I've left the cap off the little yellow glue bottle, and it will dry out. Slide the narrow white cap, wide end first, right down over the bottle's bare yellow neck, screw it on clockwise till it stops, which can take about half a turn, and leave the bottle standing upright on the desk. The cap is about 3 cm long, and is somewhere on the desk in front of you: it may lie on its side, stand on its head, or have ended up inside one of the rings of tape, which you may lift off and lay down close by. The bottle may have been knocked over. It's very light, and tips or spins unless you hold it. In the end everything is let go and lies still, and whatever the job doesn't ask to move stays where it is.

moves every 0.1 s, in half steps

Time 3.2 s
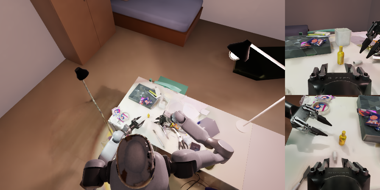C558 R522831383445580526542500591034e620756296 L495831391564534569574499432048e408795256

R487522508 L565514531498508500500
R481528509 L558518536498504500500
R481530509 L545524530
R481528509e491504520 L530522528
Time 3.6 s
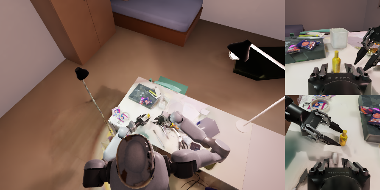C558 R519837385445580526542500591034e617759299 L508833398567534566571498429048e415797267

R485520506e495496521 L515516516e496498529
R490514503 L507506507e483494521
R494506503 L502504500
R496502501
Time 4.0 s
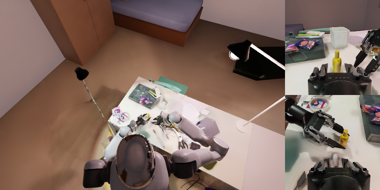C558 R517839386445580525542500591034e616759301 L509835400567535566571498429048e415797271

hold
hold
hold
R498500500500500500466 L500500500500500500460
R500500500500500500466 L500500500500500500460
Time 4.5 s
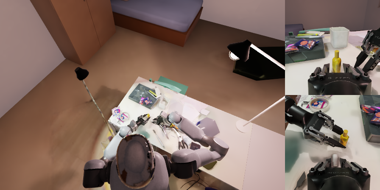C558 R517839386445580525542500591019e616759301 L509835400567535566571498429031e415797271

R500500500500500500476 L500500500500500500462
R500500500500500500486 L500500500500500500477
R500500500500500500486 L500500500500500500477
R500500500500500500486 L500500500500500500477
R500486500 L500490500
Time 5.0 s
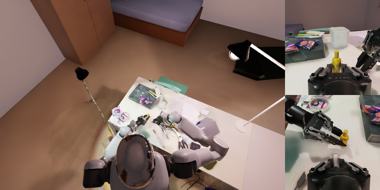C558 R517839386445580525542500591015e616759301 L509835399567535566571498429024e414797271

R500470502 L498478500
R497434508514488498490 L498460502
R494410515525478494490 L499446506502500502490
R492416515542462486490 L499454508503498506490e482494513
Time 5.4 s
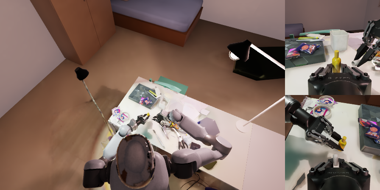C558 R517826388446578530531486594015e619753302 L509829400566536566571499430024e413797271

R490434514556448480490e524446509 L497464508505498505490e482492515
R489452506559444475490e521452505 L500480502503500506490
R491458507559446473490 L500486502501498508490
R489462506556448469490 L499486504503498508490
